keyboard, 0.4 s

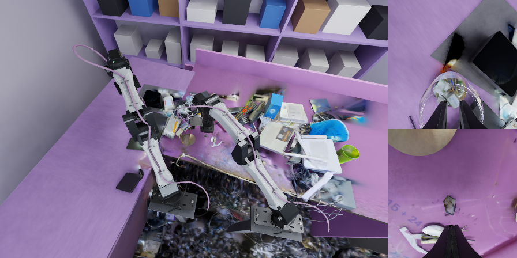R 70 803 484, 0 100 2, 8 -2 100, 0. L -319 639 618, -18 91 37, 86 -4 51, 11. Camera 831, 0 85 53, 100 0 0

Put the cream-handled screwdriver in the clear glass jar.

L> x1
